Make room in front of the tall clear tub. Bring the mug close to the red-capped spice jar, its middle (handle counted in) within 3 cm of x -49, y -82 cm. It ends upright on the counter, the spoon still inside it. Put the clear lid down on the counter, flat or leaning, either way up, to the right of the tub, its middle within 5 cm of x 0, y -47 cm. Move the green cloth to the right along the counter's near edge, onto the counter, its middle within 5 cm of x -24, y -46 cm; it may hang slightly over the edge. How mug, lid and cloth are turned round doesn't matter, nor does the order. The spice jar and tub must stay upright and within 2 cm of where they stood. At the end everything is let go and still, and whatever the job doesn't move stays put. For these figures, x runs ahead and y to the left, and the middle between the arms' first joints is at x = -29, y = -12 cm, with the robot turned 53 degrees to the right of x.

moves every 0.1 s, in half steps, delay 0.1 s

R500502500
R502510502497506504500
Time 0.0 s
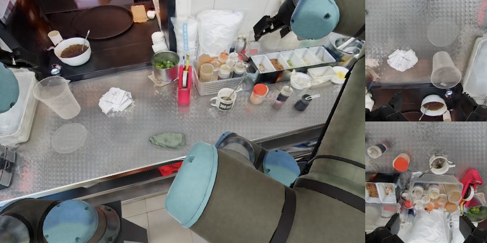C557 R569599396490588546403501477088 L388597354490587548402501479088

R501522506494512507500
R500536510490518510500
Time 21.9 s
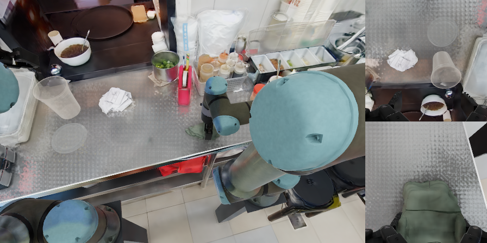C557 R527703364500600500493500400079 L388597354490587548402501479088

R500504498498500500509
R500502500500500500509
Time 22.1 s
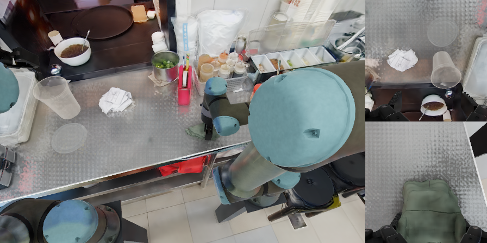C557 R527703364500600500493500400080 L388597354490587548402501479088

R500500502500500500507
hold
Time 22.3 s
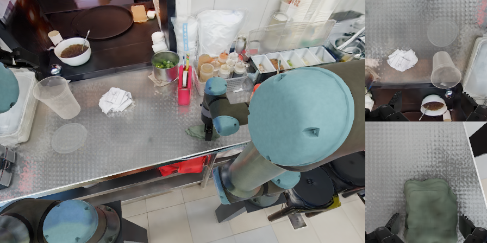C557 R527703364500600500493500400088 L388597354490587548402501479088

hold
hold
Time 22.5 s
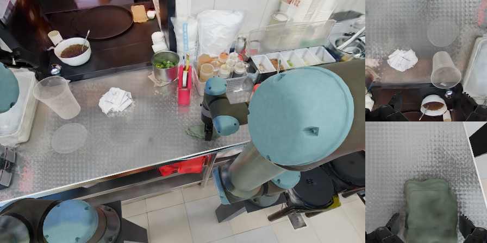C557 R527703364500600499493499400088 L388597354490587548402501479088

hold
hold
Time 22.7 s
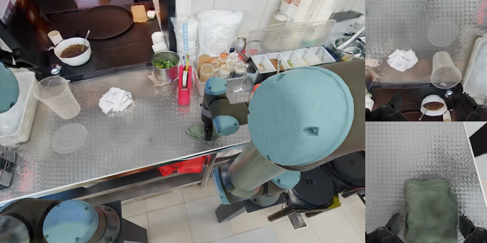C557 R527703364500600499493499400088 L388597354490587548402501479088

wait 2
R500452500
R500404500
R500368502
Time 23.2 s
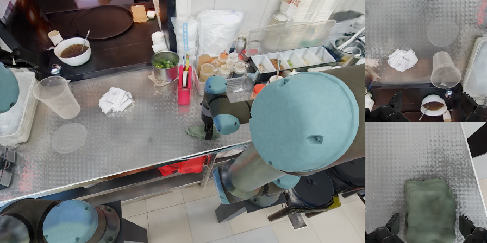C557 R528699364500600499493499400087 L388597354490587548402501479088

R500370502
R500418502
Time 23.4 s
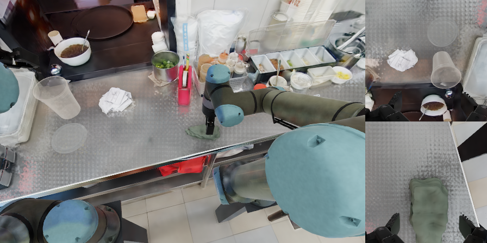C557 R527687364500600499493499400087 L388597354490587548402501479088

R500466500
R498502498
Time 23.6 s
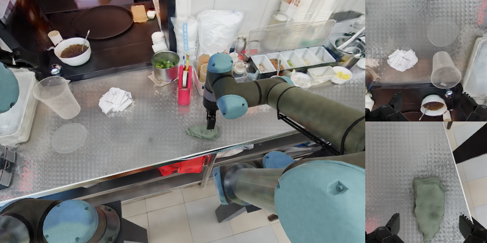C557 R527679365500600500493500400087 L388597354490587548402501479088

hold
hold
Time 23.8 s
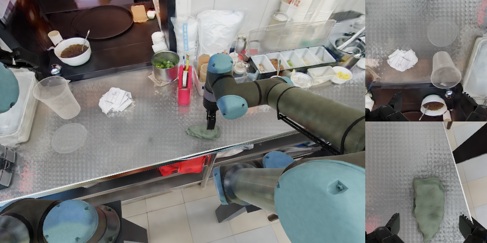C557 R527679364500600499493499400087 L388597354490587548402501479088

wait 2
L500520512496502501500
L502574539487506502500
L502656570475512503500
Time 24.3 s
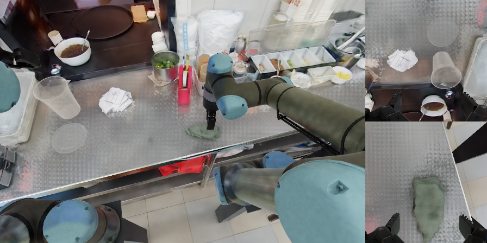C557 R527679364500600499493499400087 L388600355490588547402500480088

L498732579463518503500
L493786562455524501500
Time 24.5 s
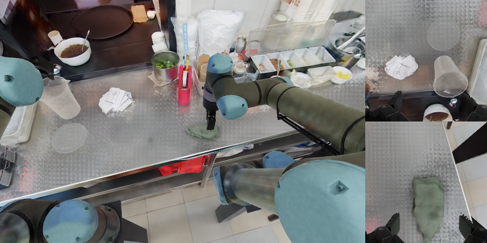C557 R527680364500600499493499400087 L388615362491591540401498484088

L491810525451526498500
L494702501470516498500
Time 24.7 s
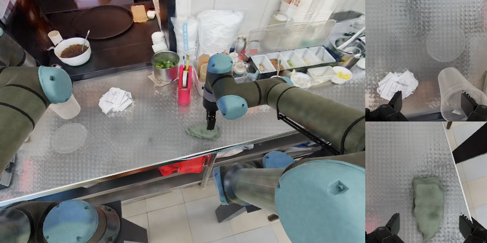C557 R527680364500600499493499400087 L388642367494596526400496492088

L493688472472514496500
L494684452473514494500
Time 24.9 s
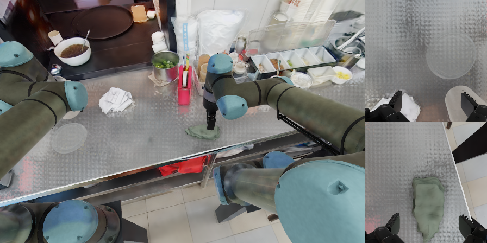C557 R527680364500600499493499400087 L387662367496599516400496498088

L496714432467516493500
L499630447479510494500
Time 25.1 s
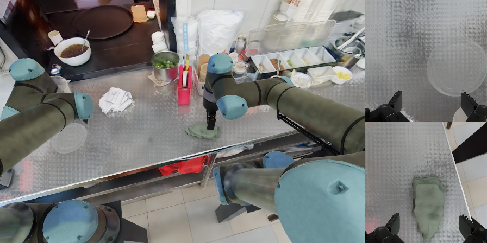C557 R527680364500600499493499400087 L386681362498600507400498504088

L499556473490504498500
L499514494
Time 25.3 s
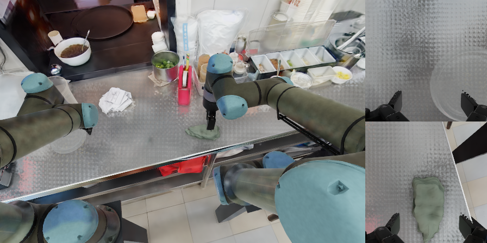C557 R527680364500600499493499400087 L386692357500600501400500507088

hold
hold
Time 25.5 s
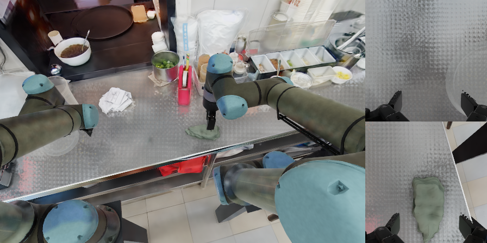C557 R527680364500600499493499400087 L386692357500600500400500507088

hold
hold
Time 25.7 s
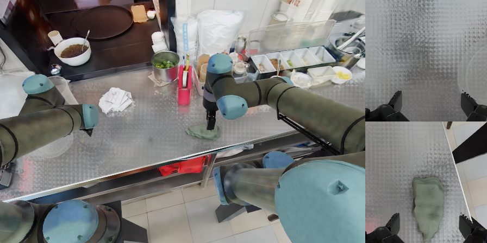C557 R527680364500600499493499400087 L386692357500600500400500507088

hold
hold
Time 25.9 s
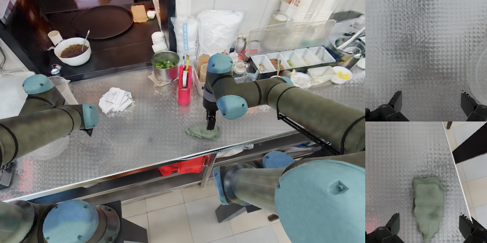C557 R527680364500600499493499400087 L386693357500600500400500507088

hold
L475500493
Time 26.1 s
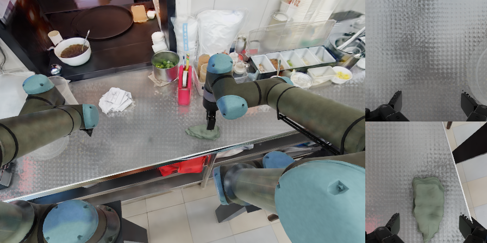C557 R527680364500600499493499400087 L386693357500600500400500507088

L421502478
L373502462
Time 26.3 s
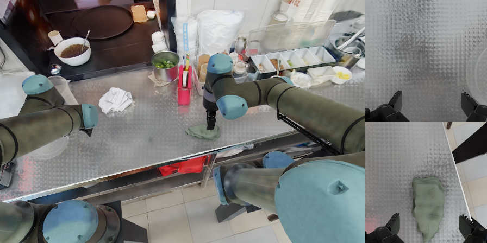C557 R527680364500600499493499400087 L384693356500600500400500507088

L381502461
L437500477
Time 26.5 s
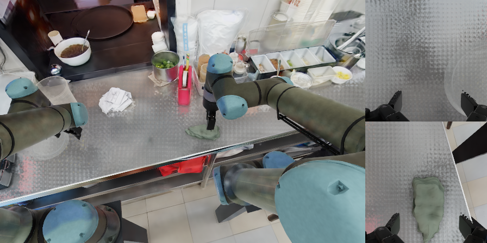C557 R527680364500600499493499400087 L372693352500600500400500507088

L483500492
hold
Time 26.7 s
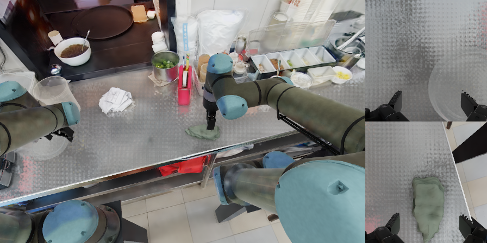C557 R527680364500600499493499400087 L367693350500600500400500507088

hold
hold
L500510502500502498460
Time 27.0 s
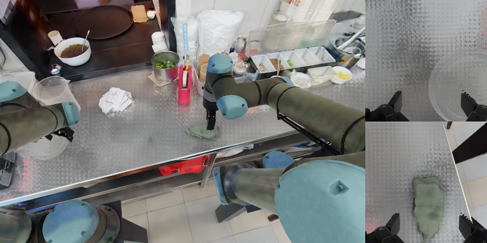C557 R527680364500600499493499400087 L367693350500600500400500507088

L500522502502502498460
L498524500500500498460
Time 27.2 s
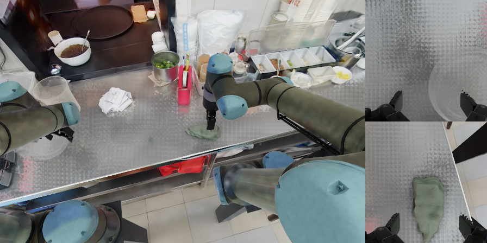C557 R527680364500600499493499400087 L367694351500600500400500507078

L498524498500500500467
L498524500500500500483
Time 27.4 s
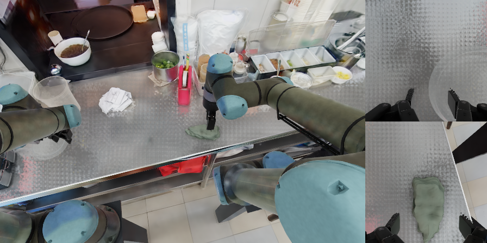C557 R527680364500600499493499400087 L367696351500600500400500507050

L500526500500500500491
L500520500
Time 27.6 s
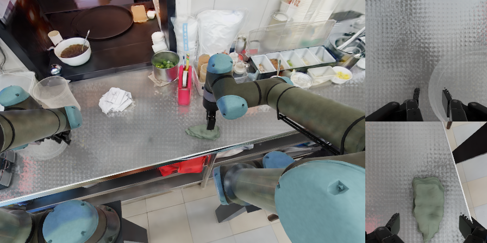C557 R527679364500600499493499400087 L367699351500600501400500508037

L500512500
L500508500
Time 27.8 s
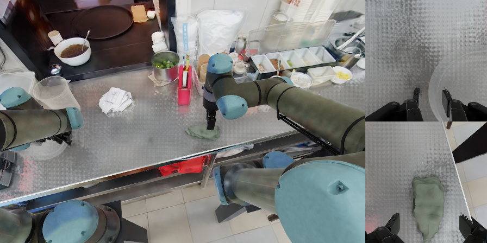C557 R527679364500600499493499400087 L367700351500600500400500507037

L500504500500500500464
L500502498500500500464
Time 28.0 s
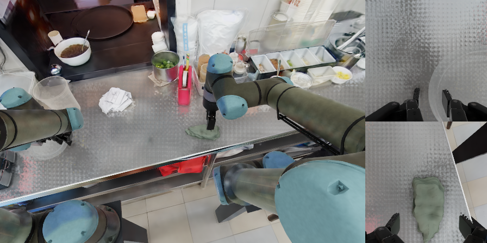C557 R527679364500600499493499400087 L367701351500600500400500507036

L500500498500500500466
L500500500500500500482
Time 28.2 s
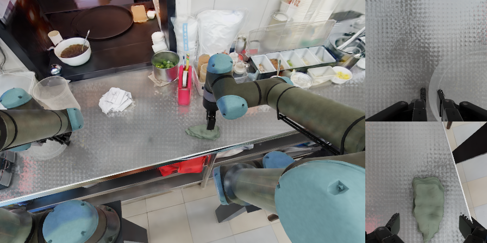C557 R527679364500600499493499400087 L367701351500600500400500507013

L500500500500500500493
L500500500500500500493
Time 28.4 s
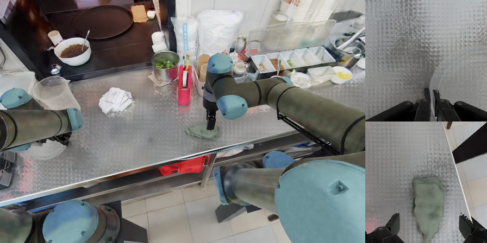C557 R527679364500600499493499400087 L367701351500600500400500507007

L500500500500500500493
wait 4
L512470492
L523440486
L550416477500514500493
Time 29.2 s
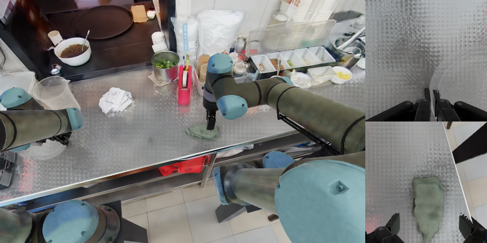C557 R527679364500600499493499400087 L368698350500600500400500507007

L566416475500528500493
L577414473500540500493
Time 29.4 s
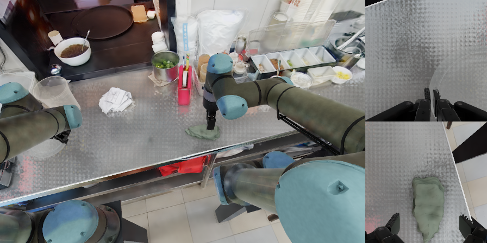C557 R527679364500600499493499400087 L373690348500600500401500512007

L577414475500540500493
L577414475500540500494
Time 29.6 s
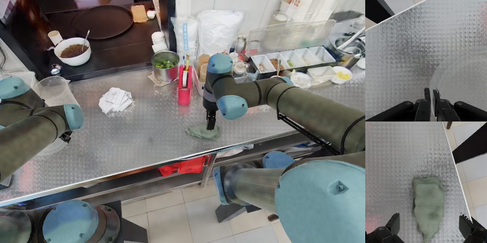C557 R527679364500600499493499400087 L380682345500600500403500524007

L577412475502540500494
L577412475502538500494
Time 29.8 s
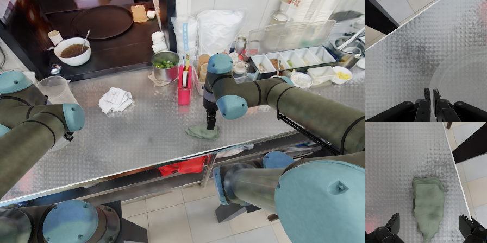C557 R527679364500600499493499400087 L387675343500600500407500537007

L577414475500538500494
L577414475500538500493
